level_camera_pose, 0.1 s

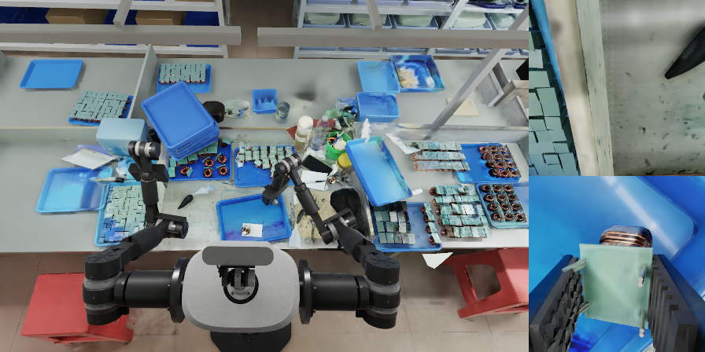R 69 1317 568, -5 100 -4, 69 7 72, 27. L -465 1211 595, 1 100 -3, 100 -1 -4, 80. Camera 1378, 2 88 47, 100 -2 0
R517829392495600496569507572027 L384803399501600497600499496080

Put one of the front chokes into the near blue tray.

R518832392495600496569507572022
